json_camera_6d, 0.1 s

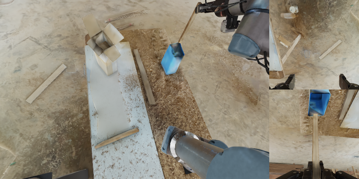R 277 -342 589, -27 -38 88, -96 21 -21, 15. L -528 -55 354, -17 -4 99, -97 16 -16, 87. Camera 773, 9 -44 -89
{"right": {"position": [0.277, -0.342, 0.589], "rotation": [0.105, 0.899, 0.425, -0.956, 0.208, -0.206], "gripper": 0.015}, "left": {"position": [-0.528, -0.055, 0.354], "rotation": [0.147, 0.987, 0.061, -0.975, 0.155, -0.161], "gripper": 0.087}}

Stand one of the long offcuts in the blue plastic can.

{"right": {"position": [0.275, -0.335, 0.599], "rotation": [0.106, 0.901, 0.421, -0.956, 0.208, -0.206], "gripper": 0.000}, "left": {"position": [-0.528, -0.055, 0.354], "rotation": [0.147, 0.987, 0.061, -0.975, 0.155, -0.161], "gripper": 0.088}}
